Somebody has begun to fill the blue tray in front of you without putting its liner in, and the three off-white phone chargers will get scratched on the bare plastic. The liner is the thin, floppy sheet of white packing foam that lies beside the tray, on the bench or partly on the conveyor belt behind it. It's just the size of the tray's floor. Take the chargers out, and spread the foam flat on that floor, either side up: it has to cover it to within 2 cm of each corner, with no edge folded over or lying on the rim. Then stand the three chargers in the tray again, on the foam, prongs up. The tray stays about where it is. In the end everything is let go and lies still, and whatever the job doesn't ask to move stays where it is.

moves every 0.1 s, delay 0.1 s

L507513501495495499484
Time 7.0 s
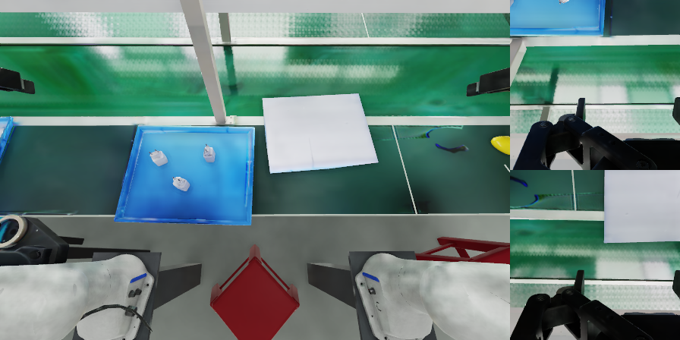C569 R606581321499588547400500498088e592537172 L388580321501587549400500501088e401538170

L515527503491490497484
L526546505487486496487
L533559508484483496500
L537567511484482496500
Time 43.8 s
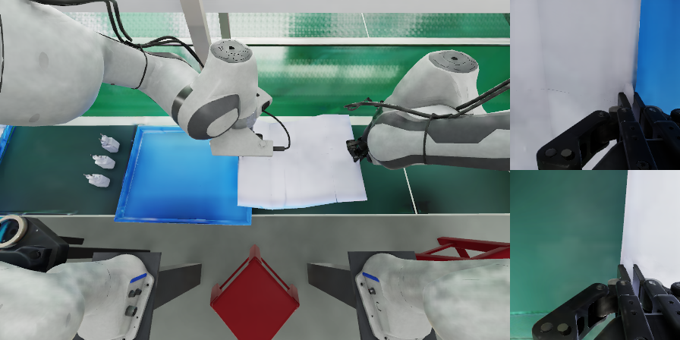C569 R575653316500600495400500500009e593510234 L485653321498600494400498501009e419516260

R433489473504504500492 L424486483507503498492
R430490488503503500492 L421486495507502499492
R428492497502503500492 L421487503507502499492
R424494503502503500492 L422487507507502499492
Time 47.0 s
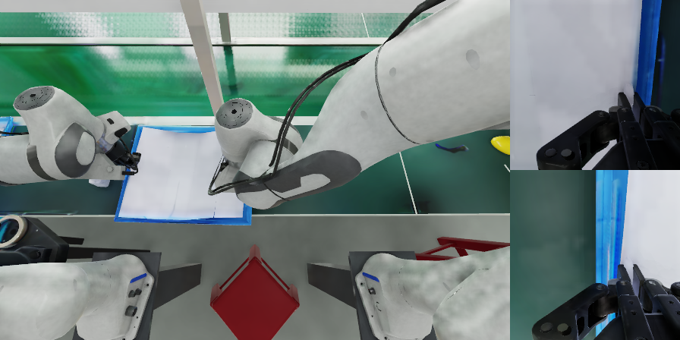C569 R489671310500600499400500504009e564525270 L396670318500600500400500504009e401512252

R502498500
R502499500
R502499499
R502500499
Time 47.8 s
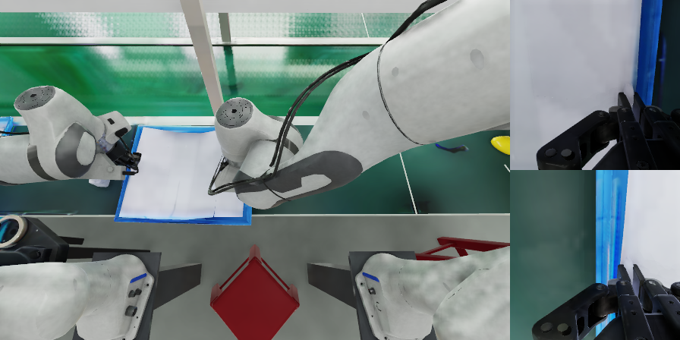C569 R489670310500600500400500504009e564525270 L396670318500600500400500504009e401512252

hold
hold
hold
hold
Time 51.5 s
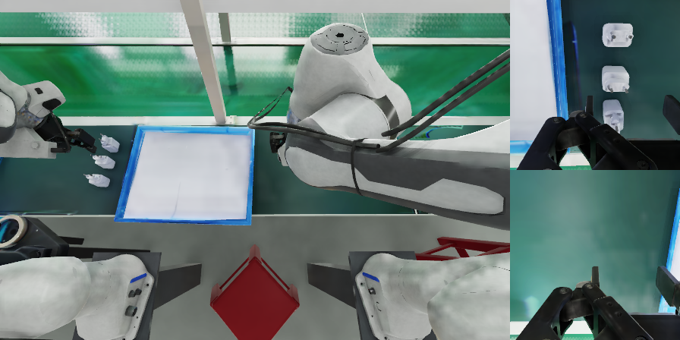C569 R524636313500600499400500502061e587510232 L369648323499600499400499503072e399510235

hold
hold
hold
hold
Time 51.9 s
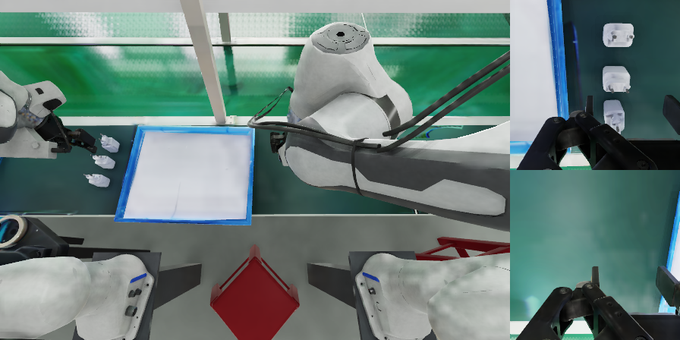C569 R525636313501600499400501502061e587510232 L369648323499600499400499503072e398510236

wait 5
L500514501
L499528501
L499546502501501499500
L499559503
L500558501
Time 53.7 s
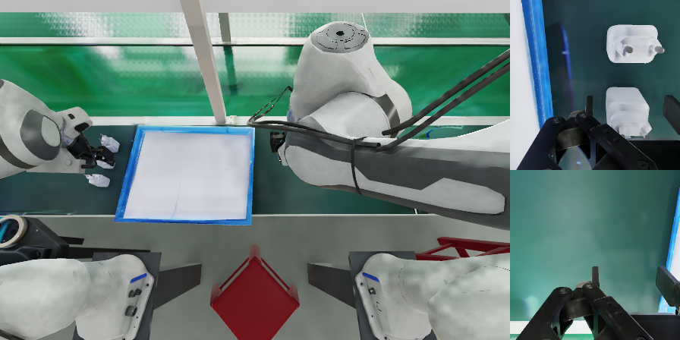C569 R524636313501600499400501502061e587510232 L369672322501600498400501504072e394515260

L501503504502501501460
L501503504502501501460
L500503504502500501460
L500503504502500501460
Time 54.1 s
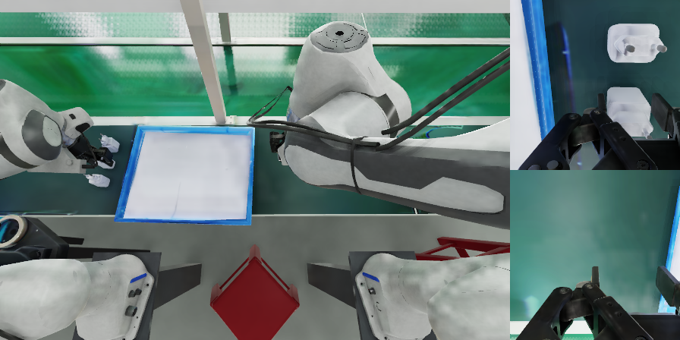C569 R524636313500600499400500502061e587510232 L369672322500600498400501504046e394515260

L500502503502500501460
L501501502502500501461
L501501502502500501461
L501501501502500501461
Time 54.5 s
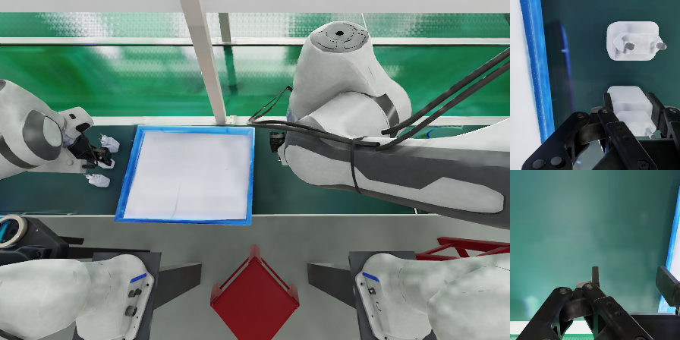C569 R524636313500600499400500502061e587510232 L369672323500600498400500504039e394515260

hold
hold
L502484499
L502467498
L518450497
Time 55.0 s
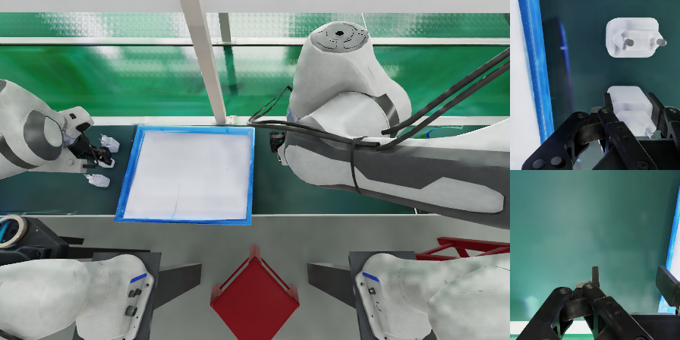C569 R524636313500600499400500502061e587510232 L369672323500600499400500505039e394515259

L533438494
L556448491
L572463488
L581480485
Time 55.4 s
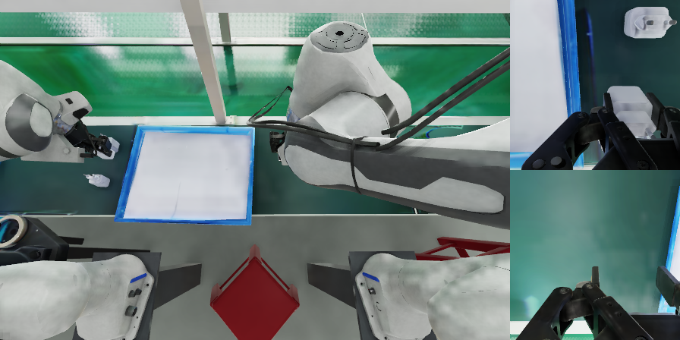C569 R524636313500600499400500502061e587510232 L378659326500600501400500505039e398511247

L582491485
L578503486
L574511489499497500490
L553524491499496500490
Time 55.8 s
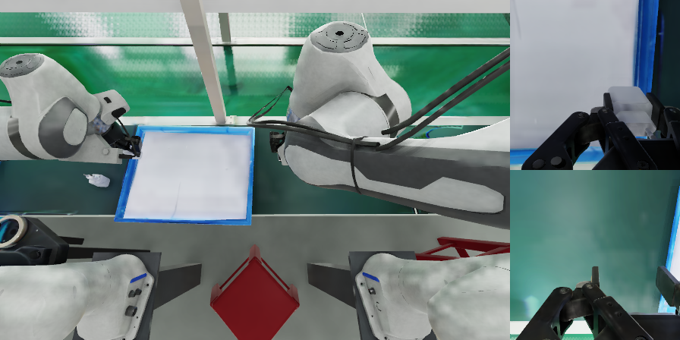C569 R524636313500600499400500502061e587510232 L404657324499600500400499506039e402510241

L534535495500496500490
L514537497499496500490
L504534498499497500490
L500524500
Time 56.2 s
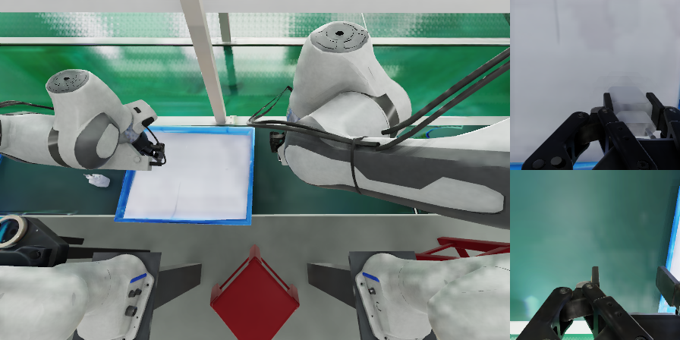C569 R524636313500600499400500502061e587510232 L415665322500600500400500505039e405511248

L499516502
L499507504
L499502504
L498499504
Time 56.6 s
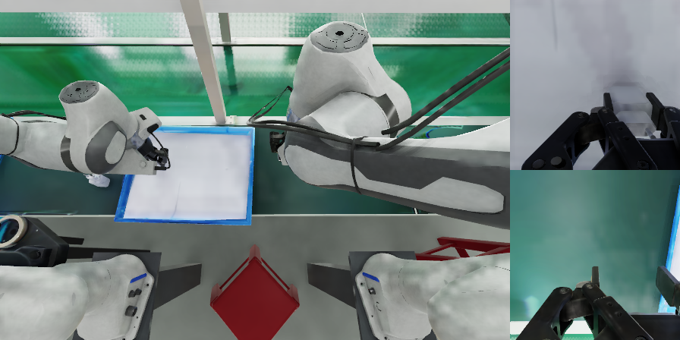C569 R524636313500600499400500502061e587510232 L416670321500600499400500504039e405513255

L498499504
L498499503
L498499503
L498499503
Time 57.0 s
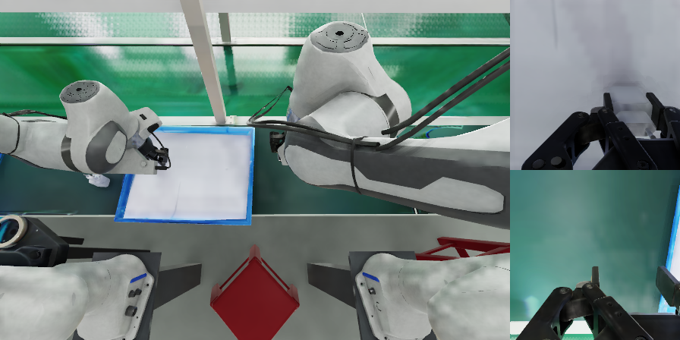C569 R524636313500600499400500502061e587510232 L416670321500600499400500504039e405513255

L498499502
L498500501
hold
hold
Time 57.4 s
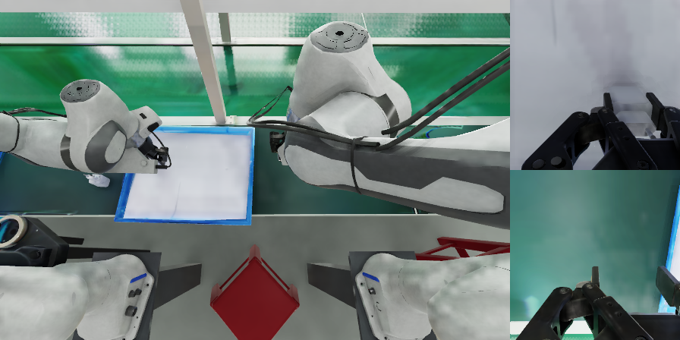C569 R524636313500600499400500502061e587510232 L415670322499600500400499503039e405513255

hold
L500501500500500499530
L501501500500500499530
L501500500500500499530
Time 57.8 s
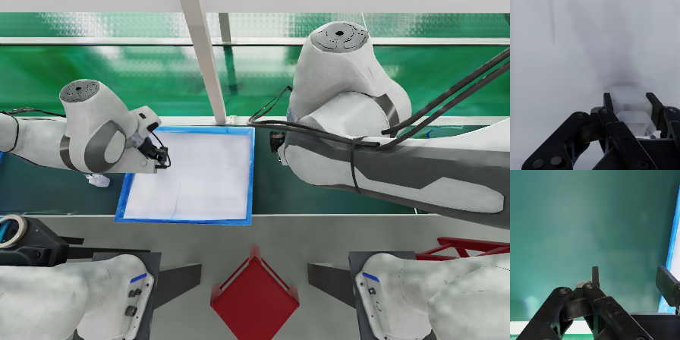C569 R524636313500600499400500502061e587510232 L415670322499600500400499503043e405513256

L501499499500500500522
L501485499500500500514
L501472499500500500505
L498451497
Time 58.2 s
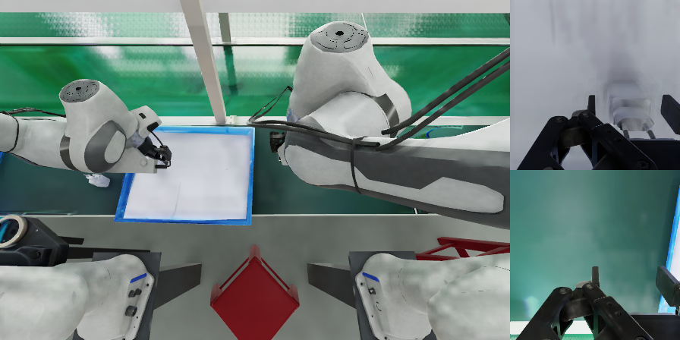C569 R524636313500600499400500502061e587510232 L415669322499600500400499503069e405513254

L496433494
L479432486
L463438479
L445459470
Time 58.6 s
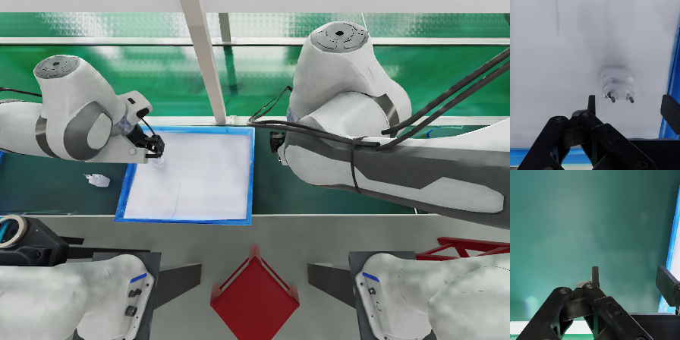C569 R524636313500600499400500502061e587510232 L413655324498600500400498502069e404510240

L435478464
L432492461
L432498461
L435499463499503499500
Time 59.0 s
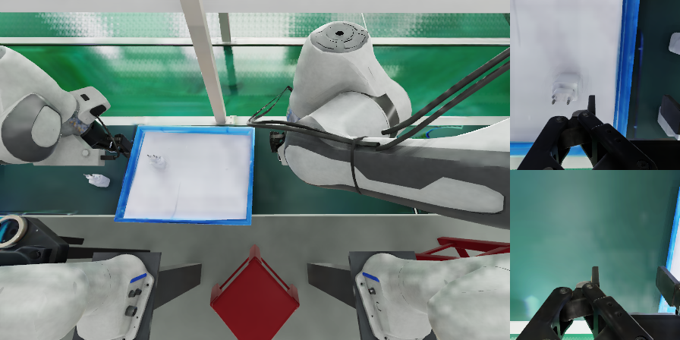C569 R524636313501600499400501502061e587510232 L393648317499600501400499501069e402510225

L437499465499503499500
L447499469499503499500
L457499473499503499500
L476498480499503499500
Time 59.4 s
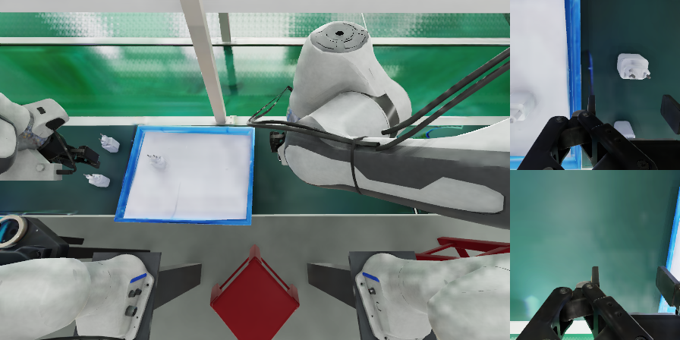C569 R524636313501600499400501502061e587510232 L373648310499600501400499501069e401510221

L491498486499503499500
L500498490499503499500
L504498491498503499500
L504498491498503499500
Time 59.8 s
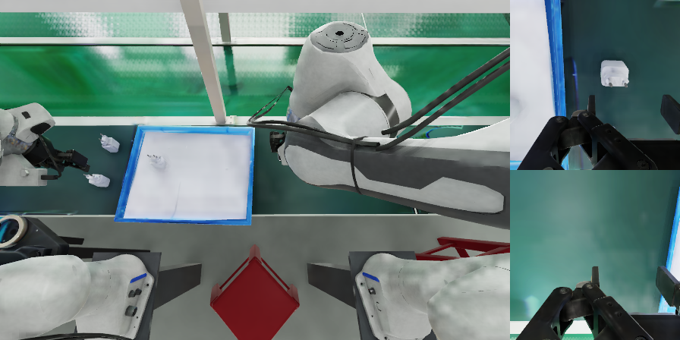C569 R524636313501600499400501502061e587510232 L368648308499600501400499501069e401511220

L504498491498502499500
L504498493
L503498495
L503499497
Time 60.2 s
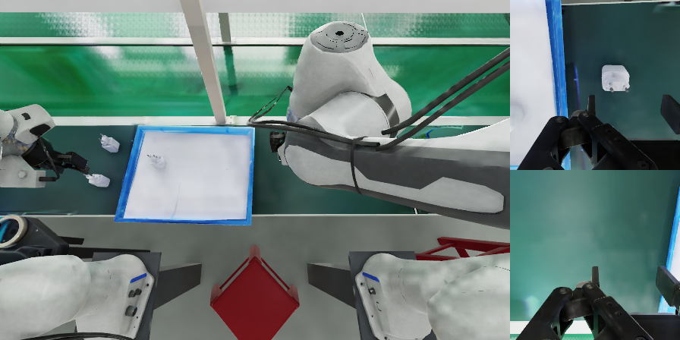C569 R524636313501600499400501502061e587510232 L368648306499600499400499502069e401511219

L502500499
hold
hold
hold
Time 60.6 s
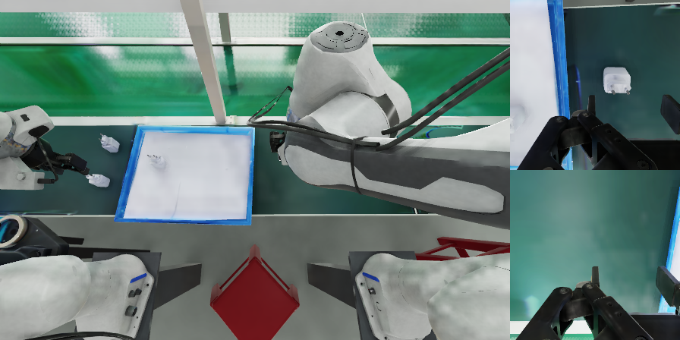C569 R524636313501600499400501502061e587510232 L369648305500600500400500503069e401511217

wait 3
L499514502
L498528503
L498546504
L498559504
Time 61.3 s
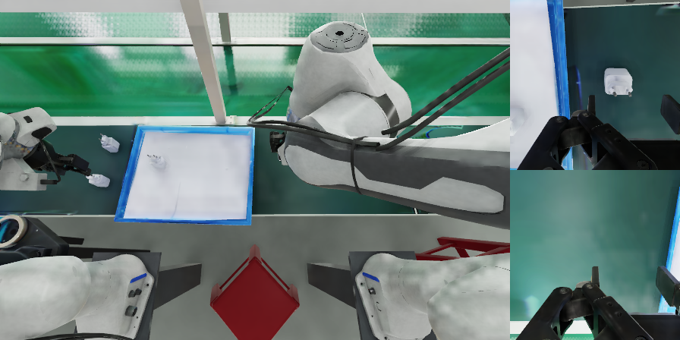C569 R524636313501600499400501502061e587510232 L369651305500600500400500503069e400511221

L498558503
L498552503
L497540504
L496529506
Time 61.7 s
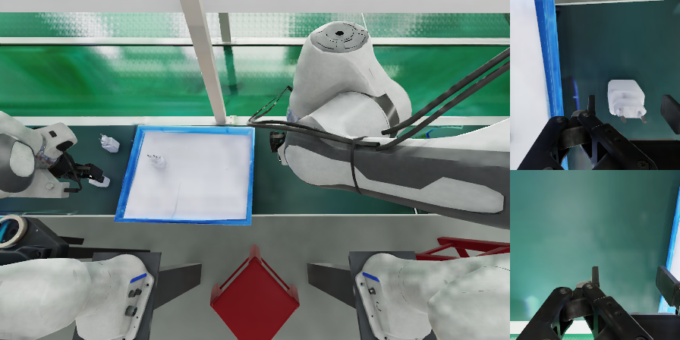C569 R524636313501600499400501502061e587510232 L370665304500600499400500503069e396510238

L495520507
L495514508
L495509508
L496506507
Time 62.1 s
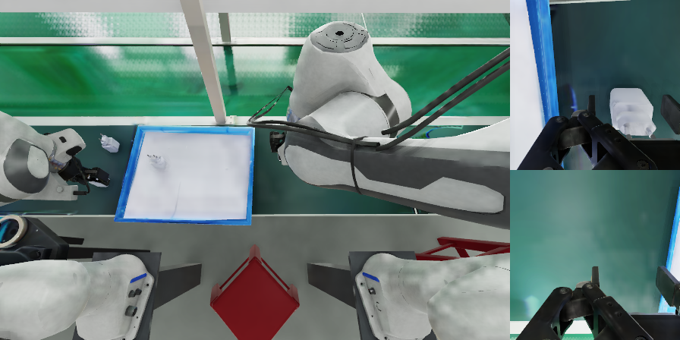C569 R524636313501600499400501502061e587510232 L370671304500600498400500503069e394511247

L496505507502498500460
L496504506502498500460
L497504506502499500460
L497503506502499501460
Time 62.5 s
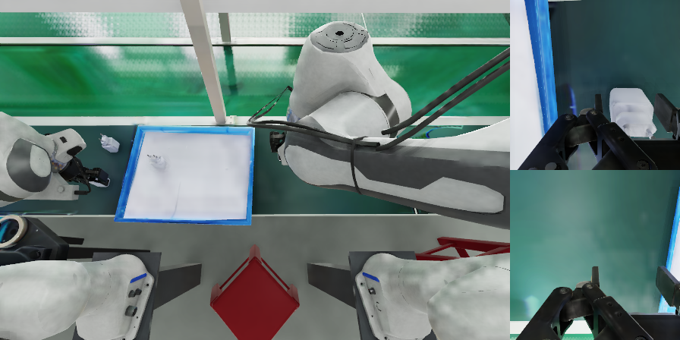C569 R524636313501600499400501502061e587510232 L369671305500600498400500503052e394512248

L497503505501500501460
L498503503501500501461
L498503503501500501461
L498503503501500501461
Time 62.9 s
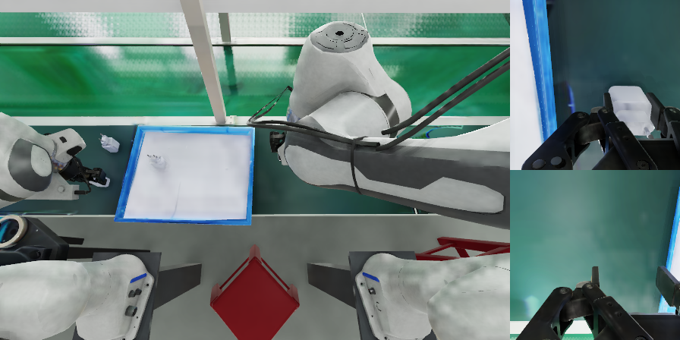C569 R524636313501600499400501502061e587510232 L369672305500600499400500503039e394512249

L498503503
L498503503
L499486501
L500469500
L515452498
L531438495
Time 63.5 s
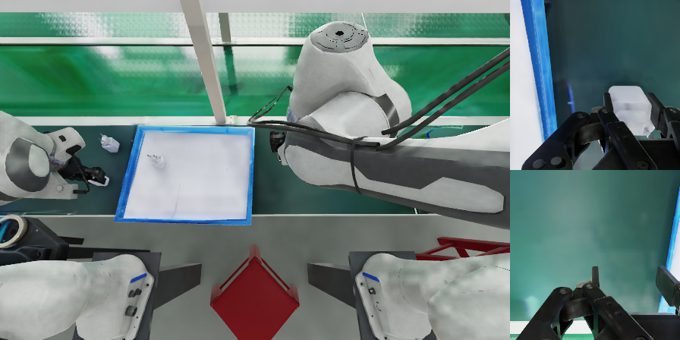C569 R524636313501600499400501502061e587510232 L369669306500600499400500504039e395511245

L553446493
L570460490
L581478487
L585490486
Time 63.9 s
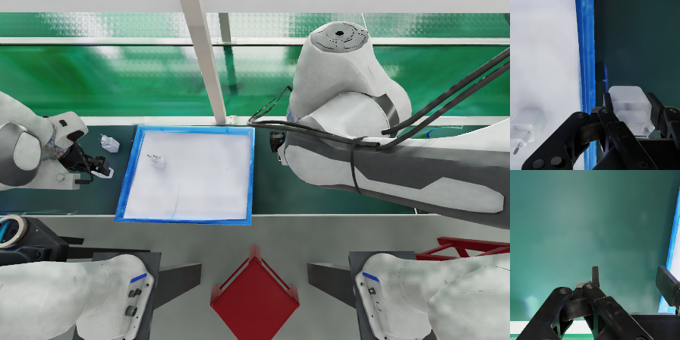C569 R524636313501600499400501502061e587510232 L383656308500600500400500505039e399510227

L581503487
L576512488
L555525490
L535537493
